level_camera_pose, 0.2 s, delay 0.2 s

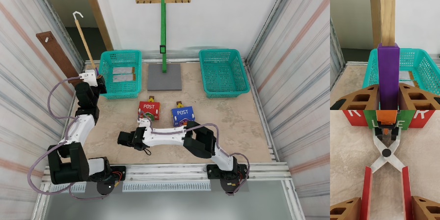R -110 903 361, 3 82 57, 100 -2 -2, 48. L -344 697 586, -4 15 99, 100 -3 5, 16. Camera 950, -1 87 49, 100 1 0
R473726340503582557600498498048 L414674397496515599600497505016

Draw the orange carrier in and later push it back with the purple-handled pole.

R472726341502582557600499498048 L427673404503532595600497498000
